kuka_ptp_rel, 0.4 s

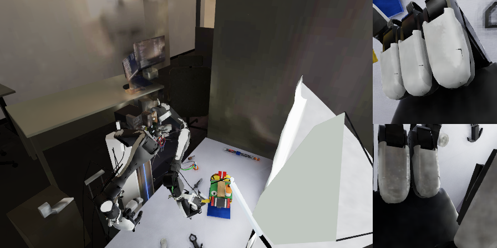R joints -140 -31 63 -13 76 88, 229 -344 191, 33 92 -19, -10 23 97, 53, tips 32 114 77, 35 35 82, 22 77 10, 38 76 -3, 52 74 -17. L joints 10 -139 115 -154 -79 -53, 463 -113 144, 35 90 -24, 10 -29 -95, 15, tips 33 -89 73, 34 -47 74, 21 -71 12, 35 -70 -1, 51 -70 -13. Camera 782 -809 1092, -45 72 -53, 85 53 0

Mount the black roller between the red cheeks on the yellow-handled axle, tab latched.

R: GRIP(59.4)
L: PTP_REL {A1 -0.01, A2 -0.26, A3 0.60, A4 -0.09, A5 0.22, A6 0.29}
L: GRIP(0.0)
